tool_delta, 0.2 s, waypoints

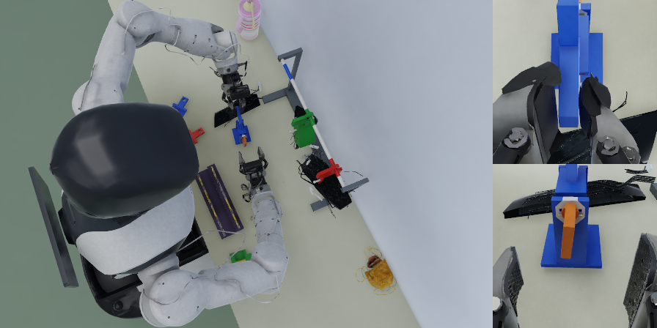R 17 1250 380, -26 0 96, 96 0 26, 69. L -24 1193 518, 23 64 -74, -96 3 -27, 10. Camera 1330, 1 97 25, 100 -1 0

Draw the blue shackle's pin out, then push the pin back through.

R500500500500500500496 L500500500500500500490
